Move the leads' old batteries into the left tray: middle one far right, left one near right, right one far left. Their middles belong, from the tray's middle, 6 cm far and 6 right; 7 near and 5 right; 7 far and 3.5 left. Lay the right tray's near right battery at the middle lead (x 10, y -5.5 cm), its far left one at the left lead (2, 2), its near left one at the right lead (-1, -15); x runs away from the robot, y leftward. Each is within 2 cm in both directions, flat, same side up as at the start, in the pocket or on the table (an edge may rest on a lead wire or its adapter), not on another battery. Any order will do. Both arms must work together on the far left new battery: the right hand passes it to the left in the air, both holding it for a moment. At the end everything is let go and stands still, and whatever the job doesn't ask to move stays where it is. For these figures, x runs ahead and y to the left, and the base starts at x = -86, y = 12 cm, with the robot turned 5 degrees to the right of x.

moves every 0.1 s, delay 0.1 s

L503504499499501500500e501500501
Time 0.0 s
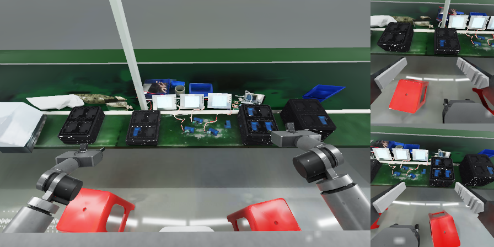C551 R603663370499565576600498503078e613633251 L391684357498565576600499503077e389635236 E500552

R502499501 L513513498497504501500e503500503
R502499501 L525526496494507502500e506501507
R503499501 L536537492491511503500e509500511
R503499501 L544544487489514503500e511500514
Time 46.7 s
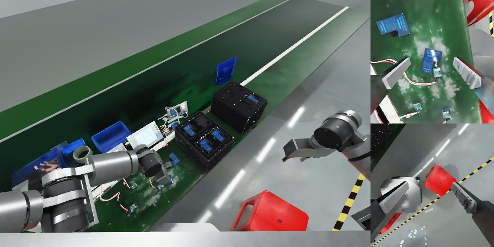C551 R612671337500600510600499501067e638614273 L476715339523597512544500410066e424608289 E500552

R500505497498500501500 L500513500500505500500
R501506496497500500500 L500515500499505500500
R501505497 L500514500499504500500
R500505498499500500500e507506505 L500512501500503500500
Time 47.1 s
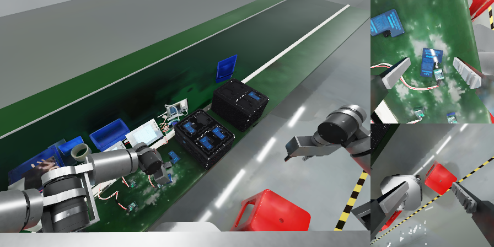C550 R611664338500600506600500502067e637610279 L475712342523597509538500407066e423605293 E500552

R500505498498500500500e507503505 L500511500500503500500
R501504498 L500509500
R500503498 L500508500500502500500
R501503498499500500500 L501507500500503500500
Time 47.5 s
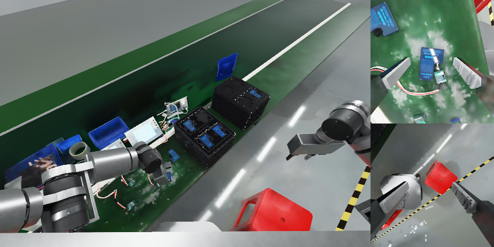C551 R608664335500600505600500503067e637610278 L472714338524597509535500406066e421606290 E500552

R501504499 L500508500500502500500
R500503499499500500500e504498503 L500507500500502500500
R500502498e506499504 L500506500
R501502499499500500500 L500506501500502500500
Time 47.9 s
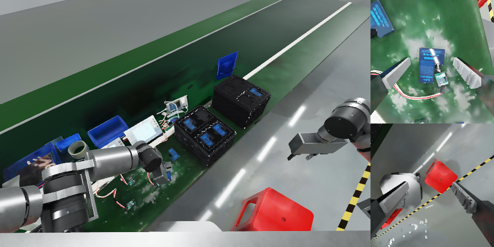C552 R616660330500600503600500502067e644607274 L479712335524597508531500405066e428604288 E500552

R500502499 L500505500e498510498
R500503499 L500505500
R500502499499501500500 L500505499500501500500
R500502499e506497504 L500504500
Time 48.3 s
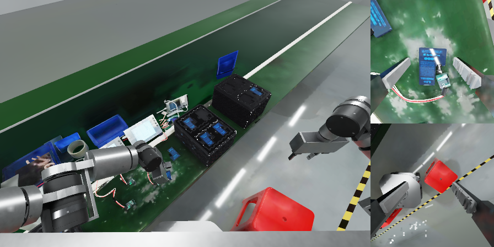C551 R610660332500600502600500502067e638607277 L473713338524597507529500404066e421605291 E500552

Re507495503 L500504501500501500500
L500503500
R501502500499500500500 L500503500500501500500
L500503500
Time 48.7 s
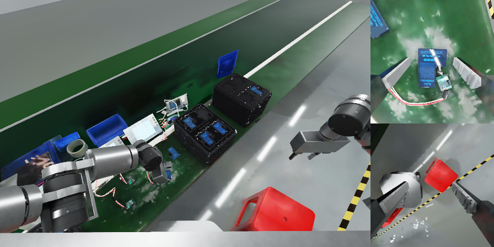C551 R610659331500600501600500501067e640605278 L473713338525597507527500404066e422604291 E500552

R500501499 L500504500499501500500e498509499
L500503500e497510498
R500502499e506495502 L500504500500501500500
R500501499e507493502 L500503500
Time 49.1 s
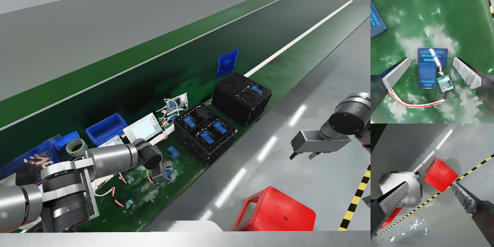C551 R613659336500600501600500503067e645605284 L477713341525597507528500404066e426605293 E500552

R502501499499500500500 L500503500
L500503500500501500500
R500501500 L501503500
R500501500 L500503500e498509499
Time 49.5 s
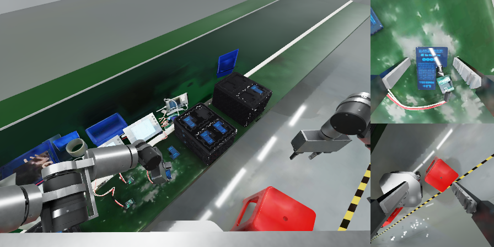C551 R613659336500600500600500503067e646604284 L476714340525597507527500404066e426605293 E500552

L500502500e498508498
hold
hold
hold
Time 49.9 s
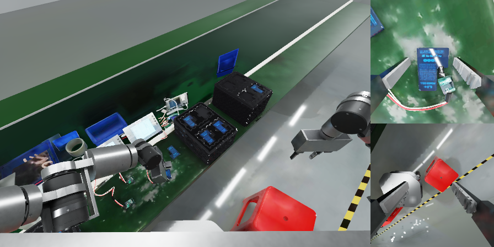C551 R613658336500600500600500503067e646603284 L476713340525597507526500403066e426605293 E500552

hold
hold
L500503500
L500504500
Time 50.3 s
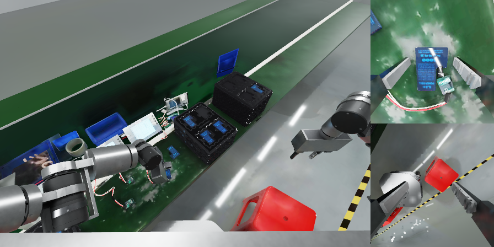C551 R613658336500600500600500503067e646603284 L476714340525597507526500404066e426605293 E500552

L500504501
L500503501
L500502500500501500469
L500501500500501500469e498506499
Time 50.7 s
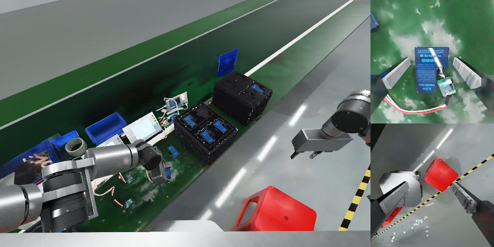C551 R611656332500600500600500502067e644602280 L475712338525597506525500403058e424603292 E500552

L500501500499500500485e498506499
L500501499499500501486
L500501500500500500486
L500494500
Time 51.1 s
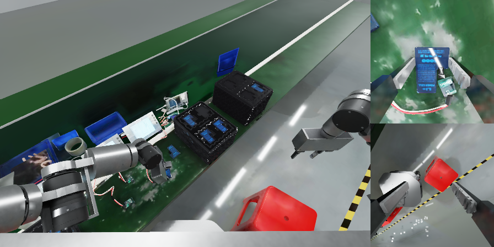C551 R611655332500600500600500502067e644601281 L475711339525597506524500403050e423604292 E500552

L498489500e484511497
L498487500
L499486500
L499490501
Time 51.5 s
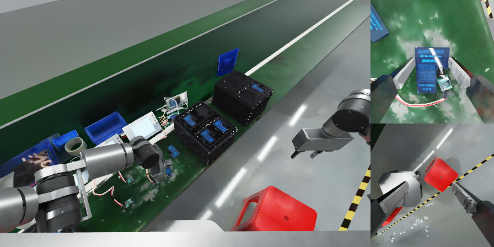C551 R611655332500600500600500502067e644601281 L475706339526596506524499403050e417607291 E500552

L498490501e498507494
L499487501e497509492
L499486500
L499485501
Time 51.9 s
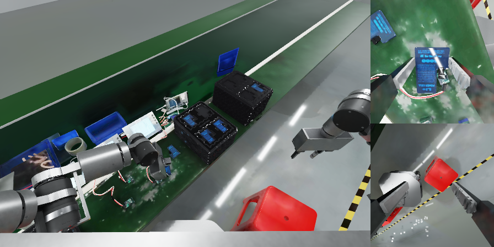C551 R611655332500600500600500502067e644601281 L475702339526596506524499403050e415610290 E500552

L498490501
L498496501
L499498501
L499499502
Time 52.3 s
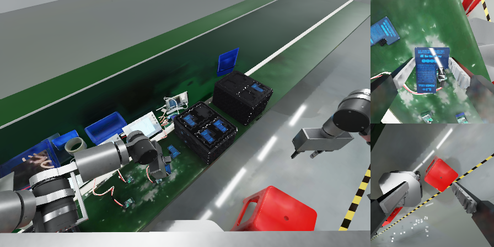C551 R611655332500600500600500502067e644601281 L475699338526596506524499403050e413610290 E500552

L499499502
L499498501
L499498501
hold
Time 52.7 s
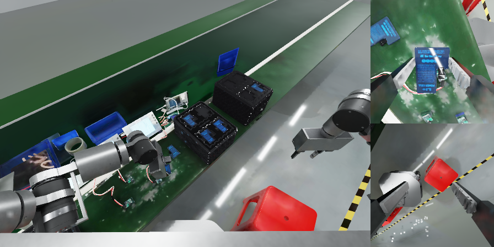C551 R611655332500600500600500502067e644601281 L475699339526596506524499403050e413610290 E500552

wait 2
B502500505
B503500511
B505500516
B506500519
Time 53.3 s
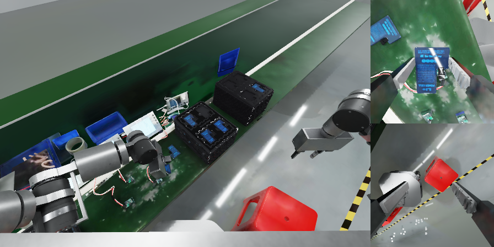C551 R611655332500600500600500502067e643601281 L475699339525597506524500403050e413610289 E500552

B507501521
B507501521
B507501521
B506500521
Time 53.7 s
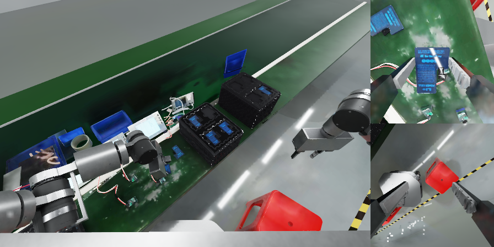C552 R609656329500600500600500501067e641602278 L473700337526597506523500403050e411612289 E500552

B506500521
B506500521
B507500522
B507500522
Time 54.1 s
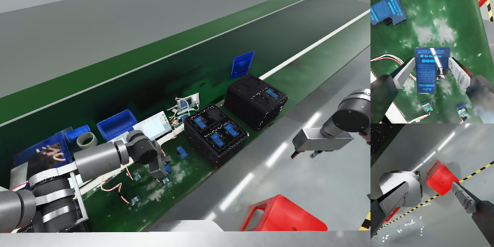C552 R609656329500600500600500501067e641602278 L473700337525597506523500403050e411612289 E500552

B507500522
B507500522
B507500521
B507500521
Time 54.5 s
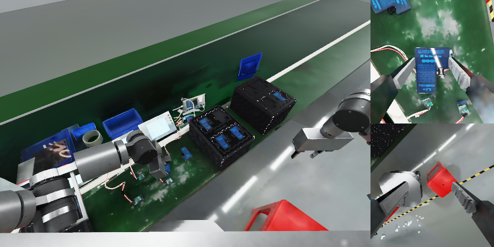C551 R609654337500600500600500503067e642600286 L473697342525597506525500403050e411609293 E500552

B507500521
B507500521
B507500521
B507500521
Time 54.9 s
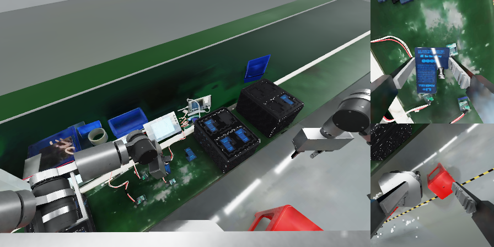C551 R612655336500600500600500503067e645601285 L476698341525597506525500403050e414610291 E500552

B506500522
B506500521
B506500522
B507501522
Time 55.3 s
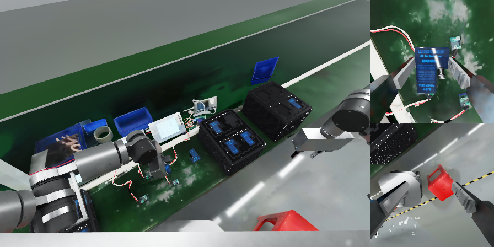C551 R610652333500600500600500503067e643598283 L474696338525597506525500403050e413608289 E500552

B507500521
B507500521
B507500521
B507500521
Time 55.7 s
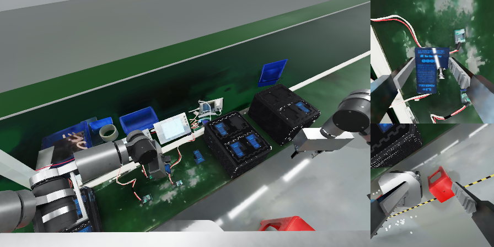C551 R610652333500600500600500503067e643598283 L474696339525597506525500403050e413608289 E500552

B507500521
B507500522
B506500522
B506500522
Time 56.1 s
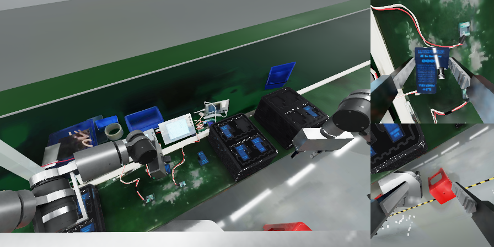C552 R609657332500600500600500503067e641603281 L472700337525597506525500403050e411612288 E500552

B506500521
B507500521
B507500521
B507500521
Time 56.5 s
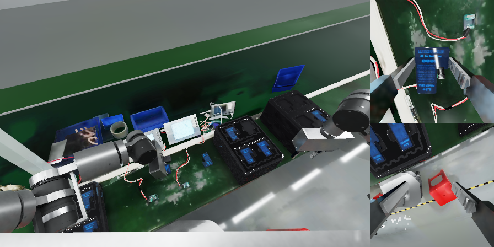C552 R612658329500600500600500502067e644604278 L475701335525597506525500403050e414613286 E500552

B506500522
B506500522
B506500521
B507500521
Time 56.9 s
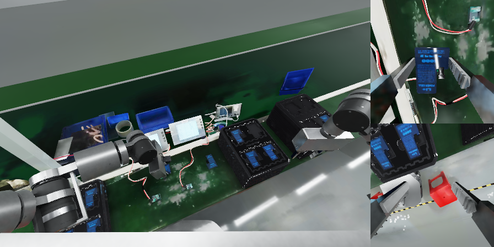C551 R613654333500600500600500502067e646600282 L477698340525597506524500403050e415610291 E500552

B507500521
B507500521
B506500521
B506500522
